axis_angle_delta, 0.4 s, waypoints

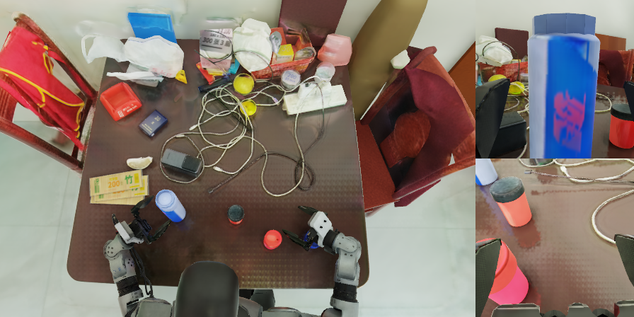R 268 -195 109, 47 80 -36, 83 -55 -13, 81. L 263 189 154, 62 -71 34, -75 -66 -1, 80. Camera 76 -40 1108, 35 2 -94, 6 -100 0

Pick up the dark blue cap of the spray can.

right position: 0.0 0.0 0.0; gripper: 8.2
left position: -1.4 1.7 1.8; rotation: -0.44 -0.73 -0.52 0.4; gripper: 8.1
